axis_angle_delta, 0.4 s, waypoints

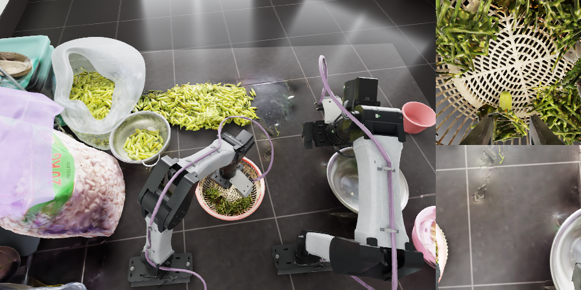R 274 -271 310, 46 0 -89, 1 -100 0, 90. L 256 -5 66, -3 3 -100, -74 67 4, 25. Camera -81 35 892, 52 -2 -86, -7 -100 -2

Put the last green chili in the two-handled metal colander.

right position: 0.0 0.0 0.0
left position: 0.6 0.3 -4.4; rotation: -0.01 -0.86 -0.51 2.6; gripper: 2.6
